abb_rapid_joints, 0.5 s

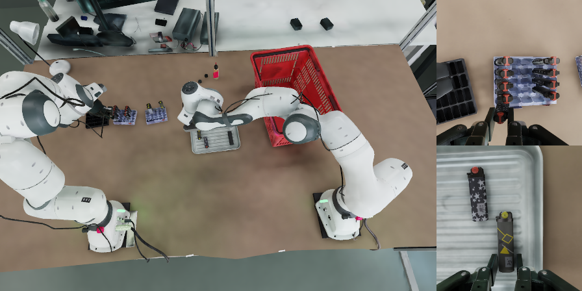R joints 34 71 39 -56 -41 115 -114, 446 108 16, 0 0 -100, -8 100 0, 29. L joints -6 14 11 -138 -30 152 37, 506 572 72, 8 -19 -98, -8 -98 18, 20. Camera -175 15 1166, 41 -1 -91, -5 -100 -1
T_ROB_R: MoveAbsJ [34.0,71.0,38.9,-55.9,-41.3,114.8,-114.4], vmax, fine, tool0;
T_ROB_R: g_MoveTo 28.6;
T_ROB_L: MoveAbsJ [-5.9,14.4,11.5,-137.5,-29.8,151.8,37.0], vmax, fine, tool0;
T_ROB_L: g_MoveTo 19.7;

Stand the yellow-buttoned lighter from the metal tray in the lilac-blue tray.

T_ROB_R: g_MoveTo 29.3;
T_ROB_L: MoveAbsJ [-5.8,15.0,11.7,-137.2,-29.6,151.8,36.5], vmax, fine, tool0;
T_ROB_L: g_MoveTo 0.0;
